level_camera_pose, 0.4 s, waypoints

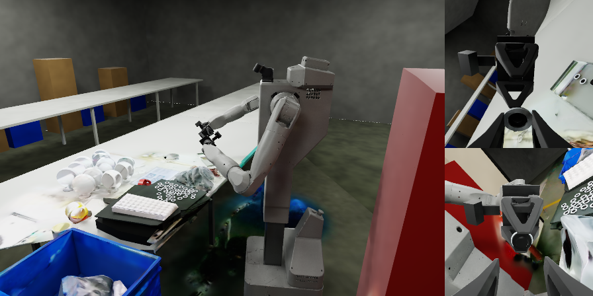R -110 628 1963, 9 2 -100, -77 64 -6, 41. L -105 632 1904, -9 0 100, 64 76 6, 25. Base. Head -8 60. Camera 911, 0 34 94, 100 0 0
R472657741509502400423564494041 L474658726491500600564576506025 B500500500 E500500

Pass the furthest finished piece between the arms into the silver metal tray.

R474657730509502400423564494043 L474658726491500600564576506018
